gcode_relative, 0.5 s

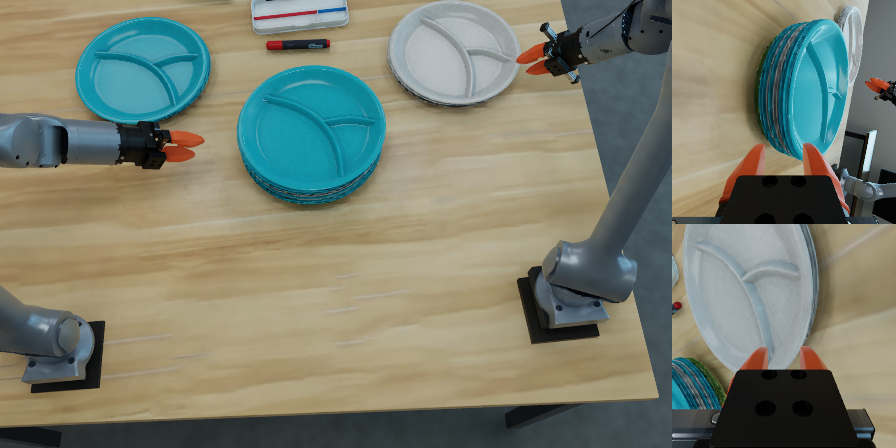R 425 -430 95, 37 50 -78, -36 -70 -62, 25. L 289 176 140, 23 -76 -60, 12 -59 80, 31. Camera -260 -26 999, 41 -2 -91, -10 -99 -2

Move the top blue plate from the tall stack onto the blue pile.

T1 G91 G1 X-26.0 Y132.3 Z19.7 A-17.7 B-9.8 C16.1 S35.1
T2 G91 G1 X-1.4 Y-3.8 Z-8.7 A-1.6 B1.1 C0.7 S30.7
